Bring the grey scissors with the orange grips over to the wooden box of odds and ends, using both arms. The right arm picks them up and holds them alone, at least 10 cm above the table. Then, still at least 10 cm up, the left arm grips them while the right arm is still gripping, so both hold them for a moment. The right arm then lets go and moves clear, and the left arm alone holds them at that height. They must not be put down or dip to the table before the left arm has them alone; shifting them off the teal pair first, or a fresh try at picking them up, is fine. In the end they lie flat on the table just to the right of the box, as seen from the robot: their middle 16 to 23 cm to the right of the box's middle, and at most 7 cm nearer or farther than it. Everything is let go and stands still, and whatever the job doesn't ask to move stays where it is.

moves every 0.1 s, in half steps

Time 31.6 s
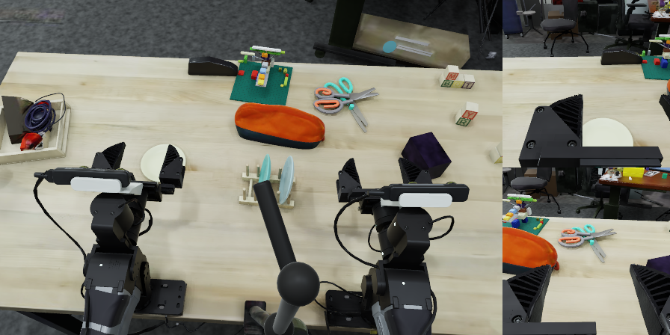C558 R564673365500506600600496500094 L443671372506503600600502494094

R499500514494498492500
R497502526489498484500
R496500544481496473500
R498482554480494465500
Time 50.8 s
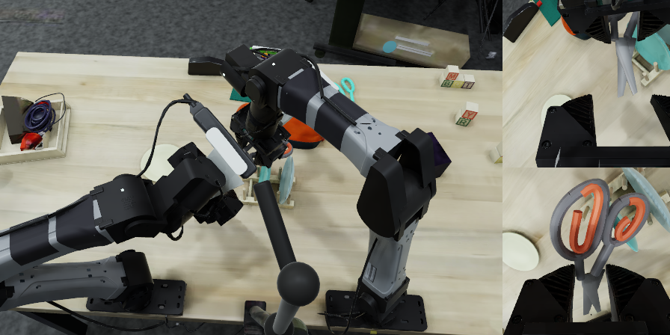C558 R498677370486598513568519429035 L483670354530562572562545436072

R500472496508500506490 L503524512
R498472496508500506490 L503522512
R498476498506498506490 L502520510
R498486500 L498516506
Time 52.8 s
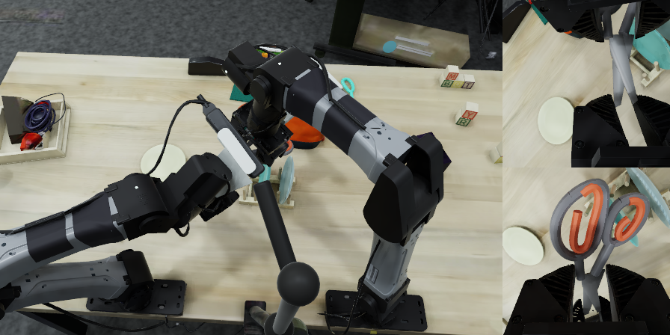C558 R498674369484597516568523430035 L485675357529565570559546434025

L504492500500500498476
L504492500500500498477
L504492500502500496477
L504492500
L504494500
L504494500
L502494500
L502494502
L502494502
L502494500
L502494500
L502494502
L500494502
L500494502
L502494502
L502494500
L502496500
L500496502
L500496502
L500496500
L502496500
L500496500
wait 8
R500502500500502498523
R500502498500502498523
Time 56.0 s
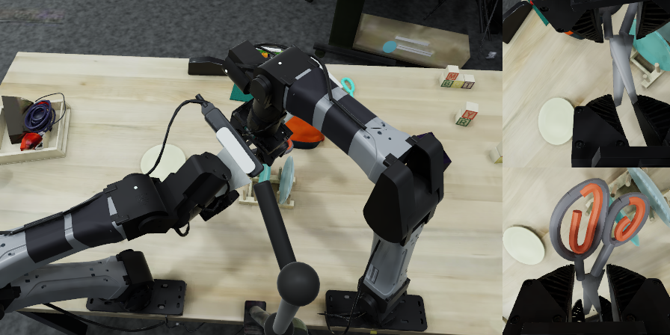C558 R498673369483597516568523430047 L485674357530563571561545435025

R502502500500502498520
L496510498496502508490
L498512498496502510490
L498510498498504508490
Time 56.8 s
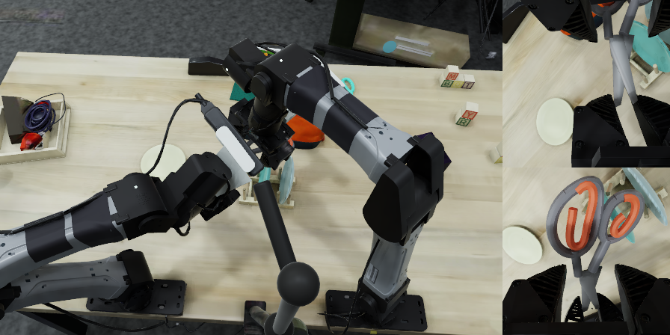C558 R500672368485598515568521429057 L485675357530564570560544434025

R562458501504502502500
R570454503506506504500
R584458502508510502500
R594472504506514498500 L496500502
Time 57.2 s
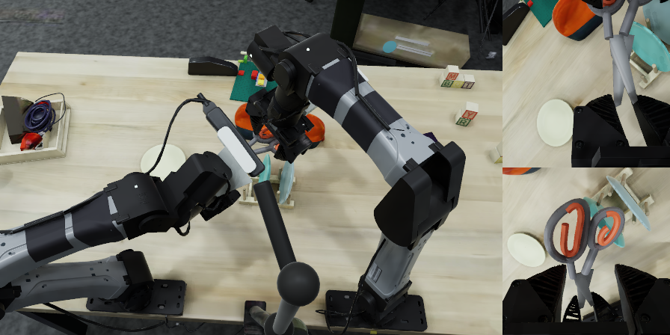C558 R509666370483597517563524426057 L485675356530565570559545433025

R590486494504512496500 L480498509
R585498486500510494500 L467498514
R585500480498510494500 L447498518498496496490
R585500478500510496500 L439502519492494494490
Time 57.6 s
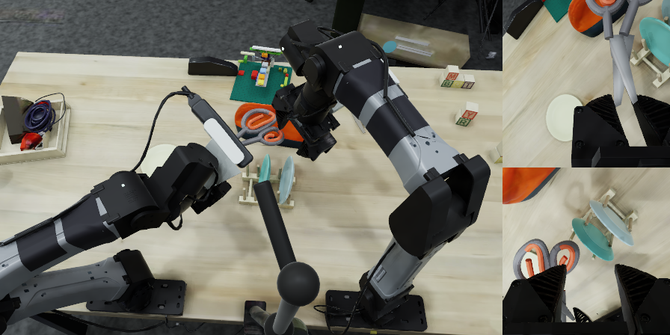C558 R519665371485597519557524421057 L480672359528563573563545437025

R585500476500510496500 L437512517488494495490
R581500474500508498500 L443518513486496493490
R555500477 L446516510485498489490
R531504477 L448516510485500489490
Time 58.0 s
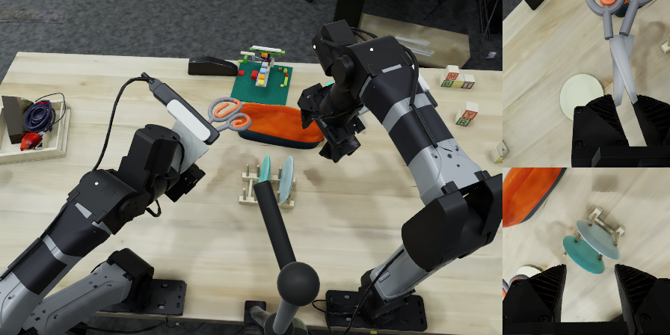C558 R531664370487597521550525417057 L464672365519566573574539445025

R513506477496494498500 L454516510485502487490
R511506477496496498500 L461512512487504487490
R511504479 L463506514489504484490
R511504481 L465500516491504482490
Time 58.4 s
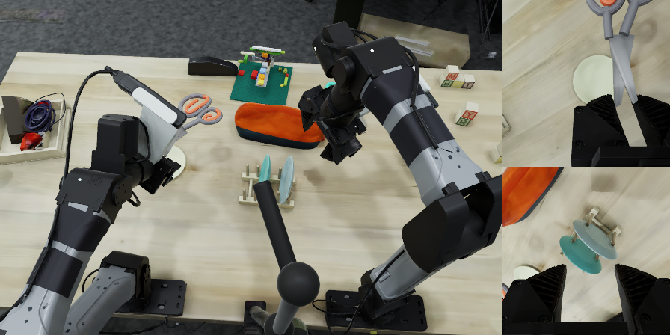C558 R532664369487597520551524417057 L450674369514570570581532451025

R509502486 L463500520493504482490
R506500490 L465500522495504482490
R502502494 L465500524497502482490
L463500526497502482490
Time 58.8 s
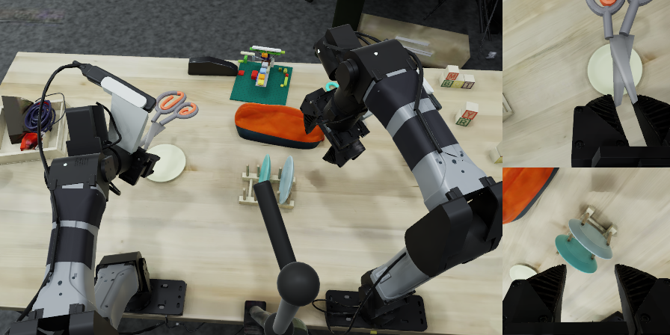C558 R533665367487597520552523418057 L439676372512574567587524457025

L459500528499500484490
L457500530499498484490
L457498532503498484490
L456500534503496484490
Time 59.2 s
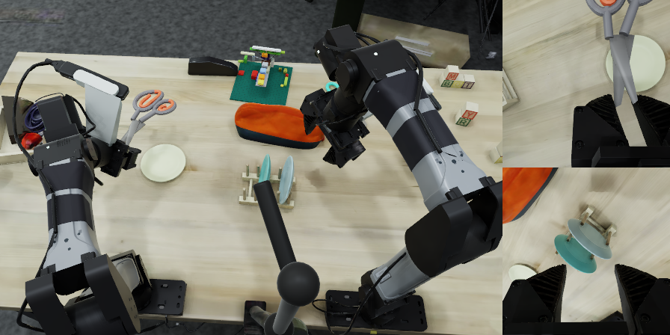C558 R533665367487597519552523418057 L427679376511576564592517464025

L454504534503494484490
L454508534503494484490
L451510532503492484490
L451514532503490484490
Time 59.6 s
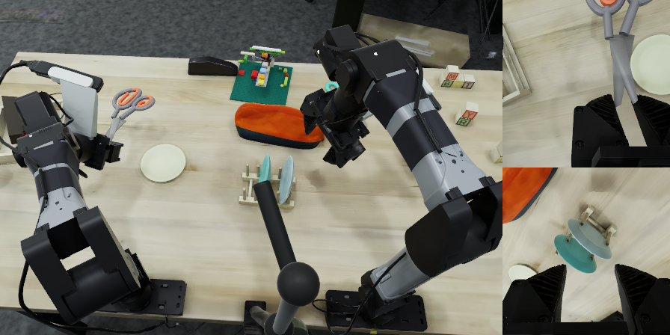C558 R533665367487597519552523418057 L416683381508578562595512473025

L453518532503490486490
L453524532503490484490
L475514523503494486490
L479514521503494486490
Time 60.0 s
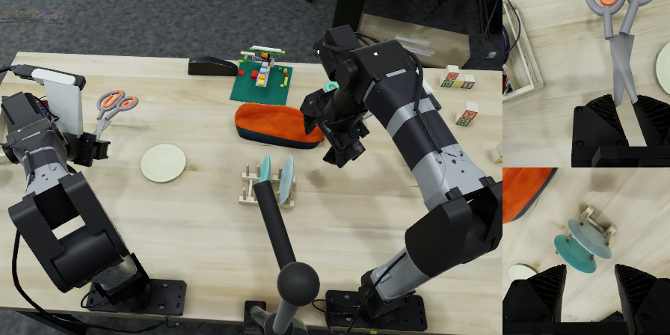C558 R533665367487597519552523418057 L408688384506579561597508479025

L481512521505492486490
L475516521505490486490
L489512515505494486490
L493510514505496488490
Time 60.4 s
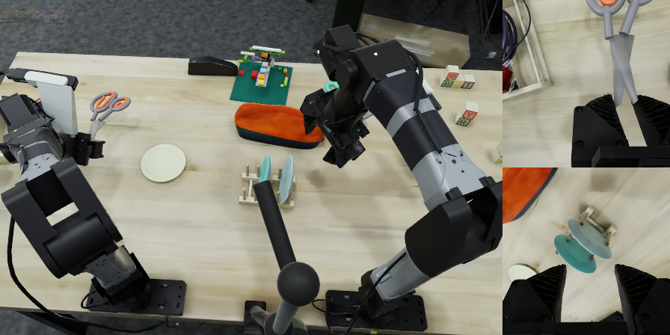C558 R533665367487597519552523418057 L403691386505580560598506484025

L495508514508498490490
L495512512508500490490
L498512510505500488490
L502514508505500488490
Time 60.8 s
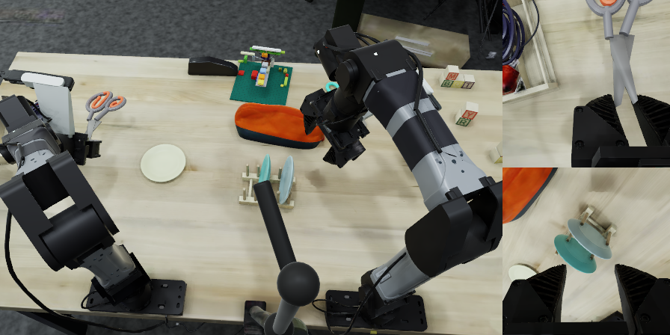C558 R533665367487597519552523418057 L400693387504579561599506486025

L502514508505502488490
L502512508505502488490
L504514506505502488490
L508506508506502490490
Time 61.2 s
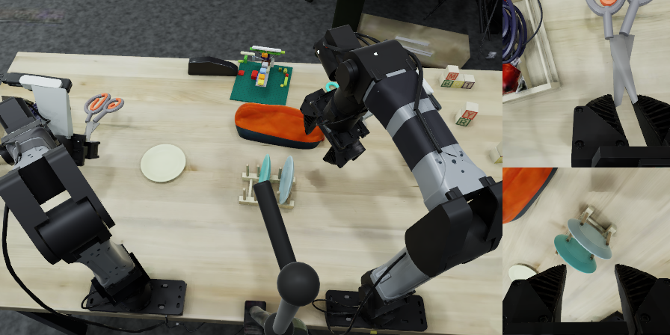C558 R533665367487597519552523418057 L399695388503579561599506487025

L512502505506504490490
L514502503506504490490
L514502503506504490490
L514500503506504490490
L514500503506504490490
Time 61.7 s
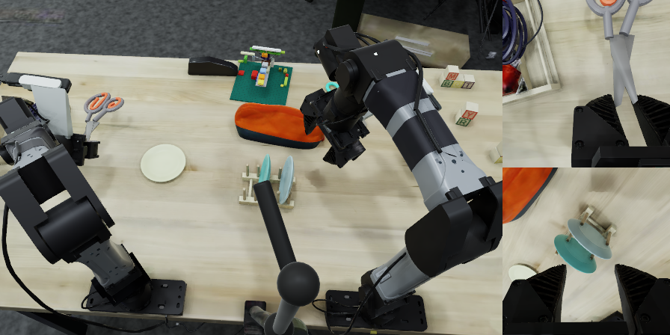C558 R533665367487597519552523418057 L399695388504579561599505487025

L512502503506504492490
L510502502504502494490
L508504500
L506508496
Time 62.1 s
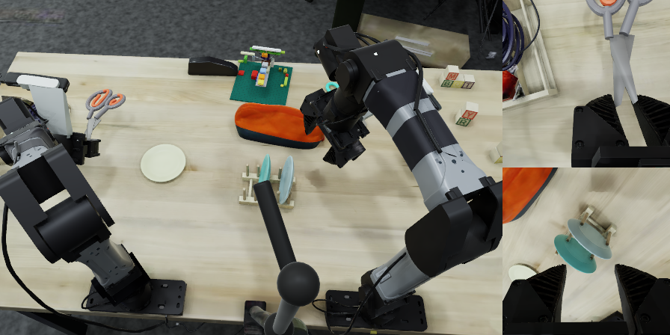C558 R533665367487597519552523418057 L400695389507577563599503485025

L504508494
L504508494
L504510494
L502508496
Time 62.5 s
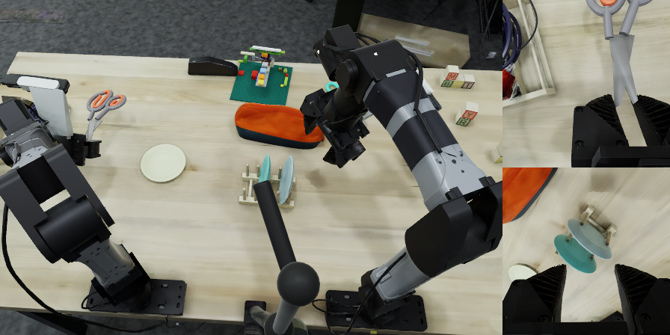C558 R533665367487597519552523418057 L400695389508577563599502485025

L500504498
hold
hold
L498518502
L494536504496500502490
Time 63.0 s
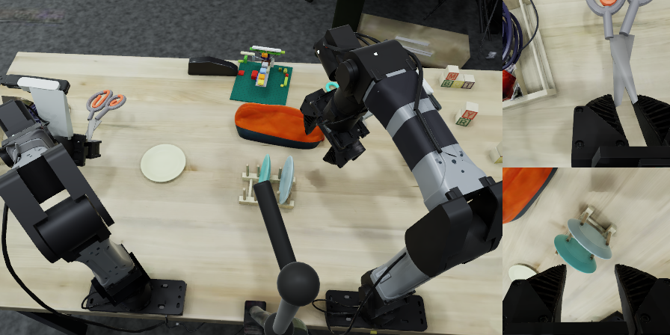C558 R533665367487597519552523418057 L400696389507577564599503485025

L496552502492500502490
L498558498490498504490
L500554498490500506490
L500548498492500506490
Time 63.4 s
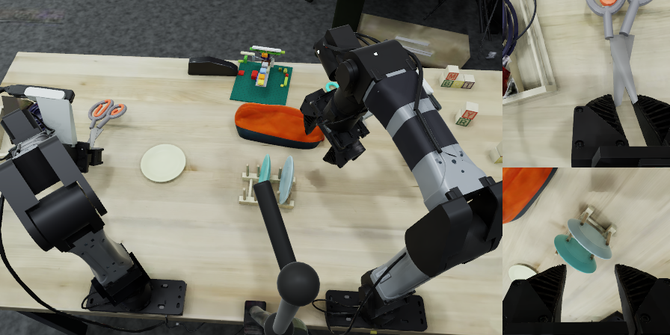C558 R533665367487597519552523418057 L398705389505578562599504487025

L504538500492500504490
L506532500494502504490
L506528500
L506526500
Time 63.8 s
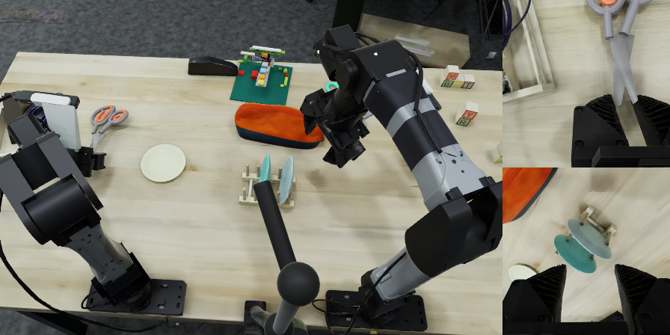C558 R533665367487597519552523418057 L398710389504579561599505487025

L508524500
L506516502
L506516502
L506518504
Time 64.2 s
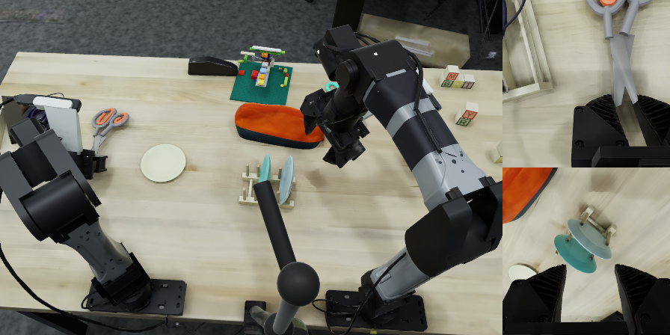C558 R533665367487597519552523418057 L398712389504579561599505487025

L506518502
L508516500
L506510502
L506506502
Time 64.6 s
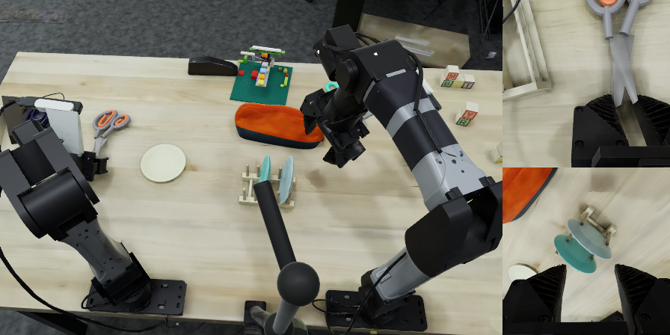C558 R533665367487597519552523418057 L398714389504579561599504487025

L506504502
L506504502
L506504502
L504504502
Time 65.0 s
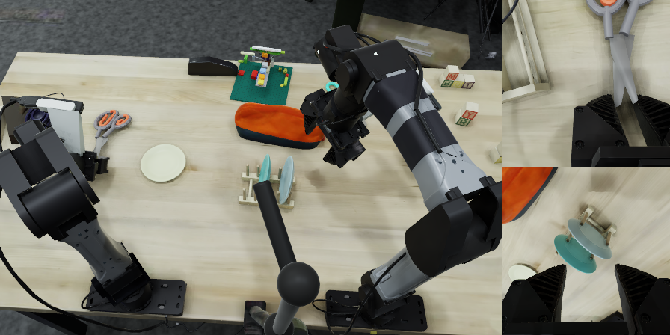C558 R533665367487597519552523418057 L399714389504580560599505487025

L502504500
hold
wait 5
L500504498498500500525
L500502498498500500525
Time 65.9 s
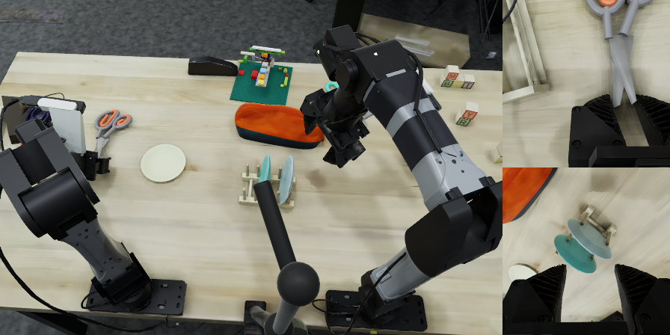C558 R533665367487597519552523418057 L399714389504580560599505486038

L500502498498500500520
L498496500
L498494502
L498494502
L498478504
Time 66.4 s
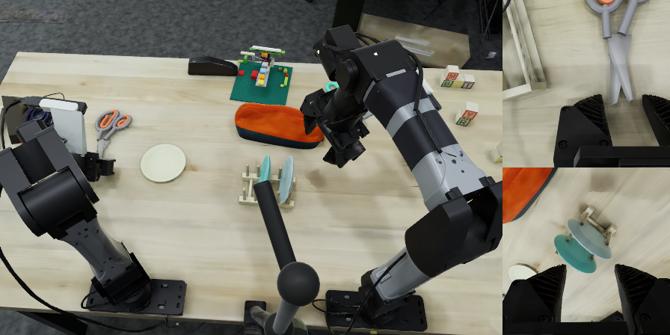C558 R533665367487597519552523418057 L399715389504581559599505486048

L498464504
L496440506
L491416514508500504500
L481394525514500507500
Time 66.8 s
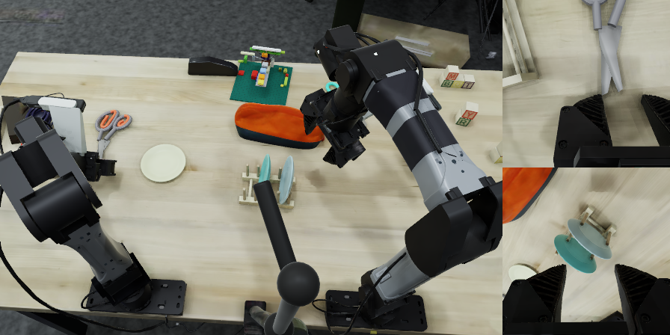C558 R533665367487597519552523418057 L401711386508584554599500486048

L479386529516500509500
L483390525514500509500
L485392523514500507500
L485416521514500507500
